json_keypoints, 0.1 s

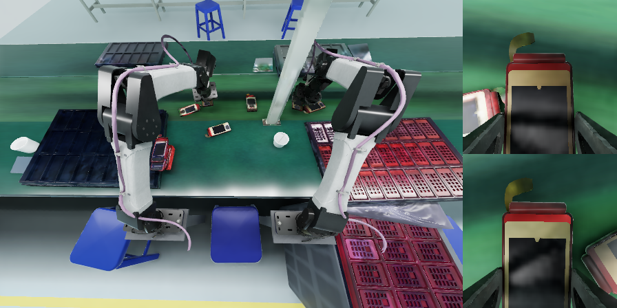R 553 -340 47, 37 4 -93, -22 -97 -13, 54. L 558 123 75, 56 11 -82, 19 -98 0, 54. Camera 22 -20 558, 41 3 -91, 2 -100 -2
{"right": {"points": [508.4, -345.2, 158.5, 560.8, -304.4, 52.1, 544.5, -375.4, 42.2]}, "left": {"points": [490.1, 110.1, 173.4, 564.6, 87.1, 75.0, 550.6, 159.3, 75.0]}}

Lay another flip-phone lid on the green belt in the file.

{"right": {"points": [516.3, -317.1, 176.2, 569.2, -272.5, 73.9, 562.3, -329.0, 62.2]}, "left": {"points": [496.7, 74.3, 164.3, 565.5, 53.4, 64.0, 559.1, 110.6, 64.3]}}
